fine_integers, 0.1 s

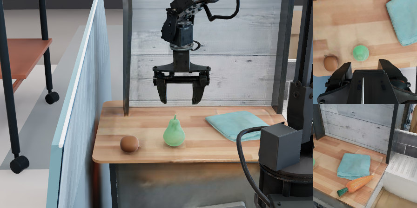R 243 134 101, 12 -3 -99, -11 -99 2, 45. Camera -548 205 403, 93 -3 -37, -4 -100 0
24289,13410,10121,31042,-1688,1841,4460

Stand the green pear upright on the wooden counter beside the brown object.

23962,14059,9788,30745,-1834,4276,4460
